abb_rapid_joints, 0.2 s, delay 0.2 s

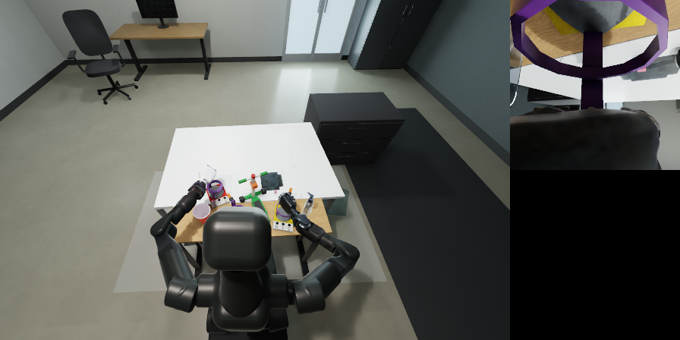R joints -40 -49 57 -7 -110 6 14, 538 -219 113, 78 -27 -57, 32 95 -1, 53, tips -55 86 167, -60 155 180, -50 91 113, -69 94 108, -86 95 101. L joints -59 43 -49 23 63 1 -14, 653 263 153, 49 43 -76, 78 -60 17, 52, tips -5 111 153, -4 183 159, 16 107 102, 27 112 103, 43 113 105. Camera -95 -35 1141, 63 1 -78, 2 -100 0
T_ROB_R: MoveAbsJ [-40.0,-49.1,56.8,-6.9,-110.4,6.1,14.4], vmax, fine, tool0;
T_ROB_R: g_MoveTo 52.9;
T_ROB_R: Set_thumb [-54.8,86.2,166.8];
T_ROB_R: Set_index [-59.8,155.2,179.8];
T_ROB_R: Set_middle [-50.4,91.4,112.9];
T_ROB_R: Set_ring [-69.3,93.9,108.5];
T_ROB_R: Set_little [-86.4,95.4,101.3];
T_ROB_L: MoveAbsJ [-59.1,42.6,-48.5,22.9,63.0,0.8,-13.7], vmax, fine, tool0;
T_ROB_L: g_MoveTo 51.8;
T_ROB_L: Set_thumb [-4.9,110.8,152.5];
T_ROB_L: Set_index [-3.7,183.1,158.8];
T_ROB_L: Set_middle [16.1,107.2,101.6];
T_ROB_L: Set_ring [26.6,112.0,103.3];
T_ROB_L: Set_little [42.7,113.3,105.2];

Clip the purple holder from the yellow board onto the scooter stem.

T_ROB_R: MoveAbsJ [-40.3,-48.6,56.7,-5.1,-109.6,6.3,13.5], vmax, fine, tool0;
T_ROB_R: g_MoveTo 0.0;
T_ROB_R: Set_thumb [-53.7,93.9,164.6];
T_ROB_R: Set_index [-57.9,133.9,177.8];
T_ROB_L: MoveAbsJ [-54.9,42.6,-40.4,16.6,51.5,3.6,-13.9], vmax, fine, tool0;
T_ROB_L: g_MoveTo 50.2;
T_ROB_L: Set_thumb [-4.9,111.2,152.4];
T_ROB_L: Set_index [-3.7,182.3,159.0];
